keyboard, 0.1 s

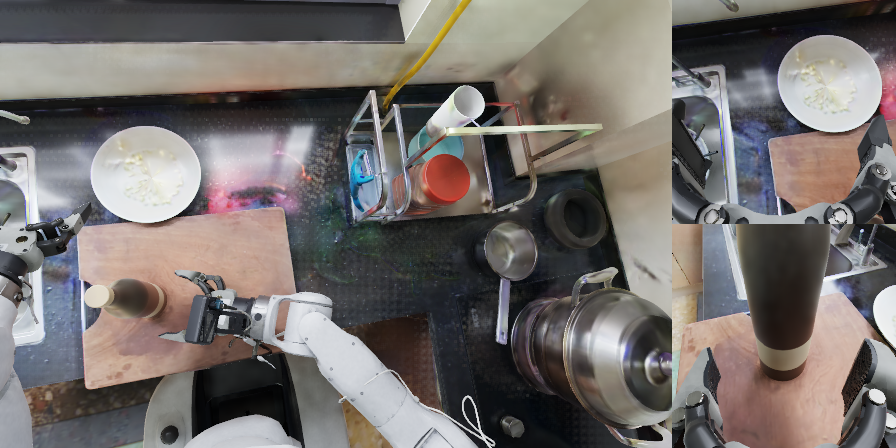R -133 715 -17, -98 15 15, 16 3 99, 102. L -304 626 130, 0 56 83, 100 -1 1, 121. Camera 847, 22 96 18, 98 -22 0

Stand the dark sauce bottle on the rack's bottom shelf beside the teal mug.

R> a9 f2 w2 x1
